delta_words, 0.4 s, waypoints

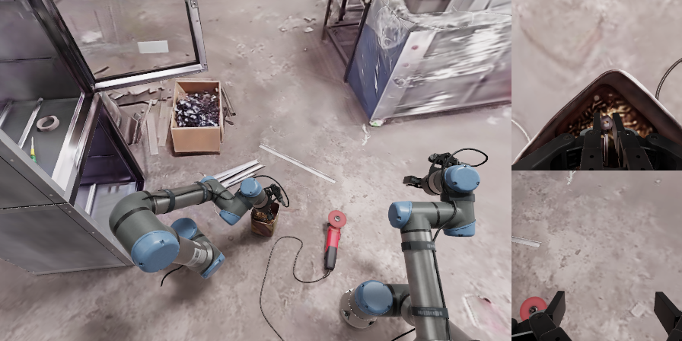R 608 933 575, 17 88 45, 94 -1 -34, 88. L 62 1247 626, 28 95 13, 43 -1 -90, 14. Camera 1357, 0 82 57, 100 0 0

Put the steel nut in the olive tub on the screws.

L down 9 open 13
